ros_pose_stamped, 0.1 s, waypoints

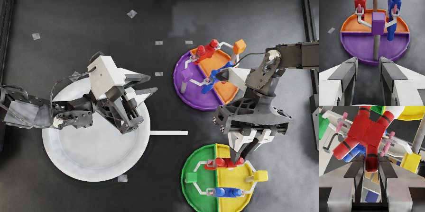R -72 -158 139, -73 22 -65, 6 -92 -38, 14. L 82 21 138, 44 -77 -46, -87 -49 0, 24. Camera -160 2 802, 28 0 -96, 0 -100 0
right_pose: {position: {x: -0.0721, y: -0.1577, z: 0.1386}, orientation: {x: -0.902, y: -0.107, z: 0.384, w: 0.168}}
right_gripper: {position: 0.0137}
left_pose: {position: {x: 0.0816, y: 0.0215, z: 0.1383}, orientation: {x: 0.740, y: -0.430, z: 0.448, w: 0.261}}
left_gripper: {position: 0.0238}

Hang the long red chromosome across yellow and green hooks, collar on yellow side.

right_pose: {position: {x: -0.0716, y: -0.1571, z: 0.1388}, orientation: {x: -0.901, y: -0.108, z: 0.386, w: 0.168}}
right_gripper: {position: 0.0241}
left_pose: {position: {x: 0.0724, y: 0.0193, z: 0.1432}, orientation: {x: 0.740, y: -0.427, z: 0.447, w: 0.264}}
left_gripper: {position: 0.0378}
